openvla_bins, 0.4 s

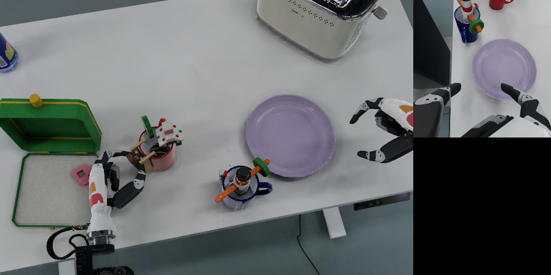R 281 -3 825, -67 32 66, -13 -94 33, 55, tips -7 93 205, -9 170 212, -16 119 145, -37 124 145, -55 128 144. L -149 50 914, 75 -58 30, -65 -71 27, 32, tips -16 118 185, -11 178 186, 1 134 131, 21 141 129, 39 150 128. Camera 948, 0 -37 -93

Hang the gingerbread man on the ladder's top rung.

128 128 128 128 128 128 146 128 128 128 128 128 128 128 128 128 128 128 128 128 128 128 114 133 110 127 126 133 115 128 127 128 128 129 128 128 128 128 128 128 128 128 128 128
